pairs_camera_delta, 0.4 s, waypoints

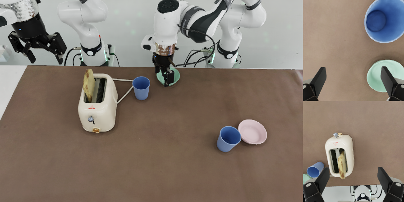R -328 -123 700, 2 62 79, -100 -6 7, 87. L 46 -95 976, -2 61 79, -42 -72 55, 88. Camera 884, 1 -59 -81

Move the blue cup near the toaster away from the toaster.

L: position x=-73 y=-48 z=+25 rotation rx=-4.0 ry=+11.0 rz=+11.7
